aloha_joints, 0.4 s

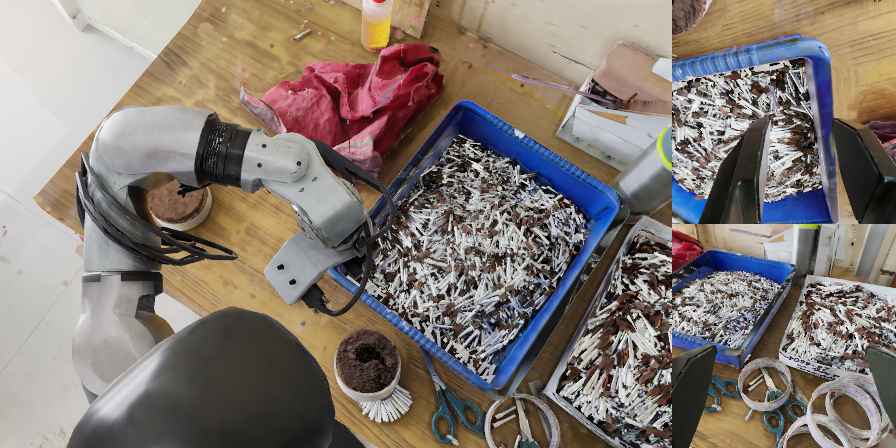R joints 10 -41 -89 -43 52 71 70, 176 -261 218, 85 45 -26, 46 -89 -1, 82. L joints -113 67 -86 -14 -1 -36 -80, 252 96 113, 16 -1 -99, 10 99 0, 36. Camera 102 -44 756, 23 26 -94, 71 -70 -2
[-1.976, 1.174, -1.507, -0.242, -0.021, -0.626, -1.399, 0.43, 0.175, -0.721, -1.558, -0.744, 0.909, 1.246, 1.229, 1.00]

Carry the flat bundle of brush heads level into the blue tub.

[-1.702, 1.508, -1.440, -0.502, 0.372, -1.033, -1.082, 0.81, 0.175, -0.721, -1.558, -0.744, 0.909, 1.246, 1.229, 1.00]
